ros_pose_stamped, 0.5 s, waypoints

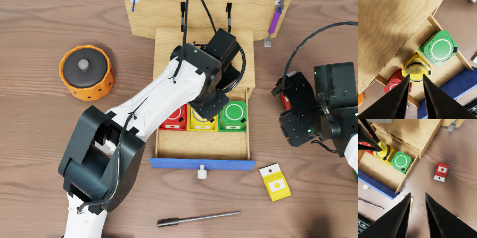R 294 -184 153, 36 22 -91, 49 -87 -2, 27. L 353 -10 94, 11 -11 -99, -73 -69 -1, 26. Camera 11 34 915, 35 2 -94, 1 -100 -2
right_pose: {position: {x: 0.2939, y: -0.1837, z: 0.1528}, orientation: {x: -0.945, y: -0.244, z: -0.208, w: 0.063}}
right_gripper: {position: 0.0270}
left_pose: {position: {x: 0.3526, y: -0.0097, z: 0.0943}, orientation: {x: 0.916, y: -0.394, z: 0.072, w: 0.028}}
left_gripper: {position: 0.0256}

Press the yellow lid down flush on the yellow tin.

right_pose: {position: {x: 0.2934, y: -0.1836, z: 0.1530}, orientation: {x: -0.945, y: -0.248, z: -0.205, w: 0.063}}
right_gripper: {position: 0.0260}
left_pose: {position: {x: 0.3481, y: -0.0067, z: 0.0697}, orientation: {x: 0.918, y: -0.394, z: 0.045, w: 0.021}}
